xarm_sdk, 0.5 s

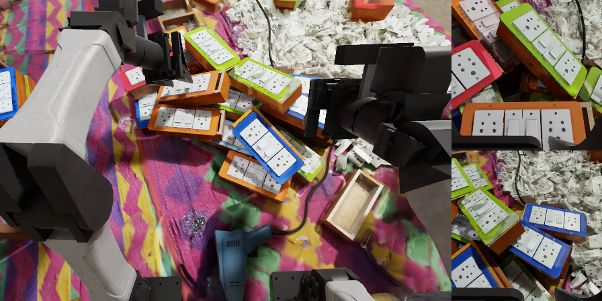R 331 -209 218, 72 0 -69, 1 -100 1, 72. L 494 107 154, 47 -43 -77, -18 -90 40, 58. Camera 114 7 613, 37 -2 -93, -3 -100 1
right.set_servo_cartesian([331.5, -208.5, 218.5, 178.9, -46.0, 1.5])
right.set_gripper_position(831)
left.set_servo_cartesian([494.1, 107.2, 154.0, 152.6, -30.1, 3.5])
left.set_gripper_position(668)

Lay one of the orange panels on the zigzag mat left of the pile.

right.set_servo_cartesian([331.4, -208.5, 218.4, 178.9, -46.0, 1.5])
left.set_servo_cartesian([492.7, 108.2, 138.2, 153.3, -28.1, 3.1])
left.set_gripper_position(666)
